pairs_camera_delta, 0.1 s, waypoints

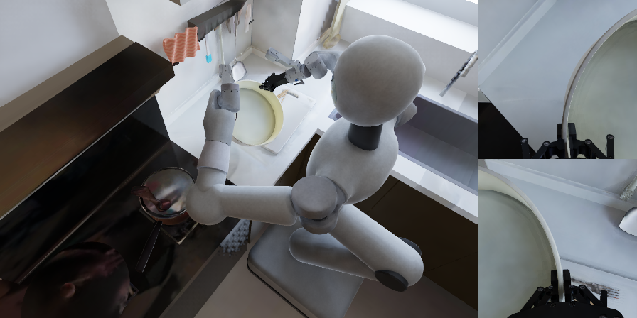R 103 -318 1260, -74 12 66, 27 -85 45, 6. L -75 -194 1169, -19 -1 98, 98 -4 19, 4. Camera 1105, 0 -54 -84

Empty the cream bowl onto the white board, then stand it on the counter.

R: position x=-17 y=+45 z=-1 rotation rx=-5.9 ry=+4.8 rz=-3.1 grip=-6 | L: position x=-21 y=+44 z=+1 rotation rx=-6.2 ry=+4.4 rz=-2.7 grip=-4
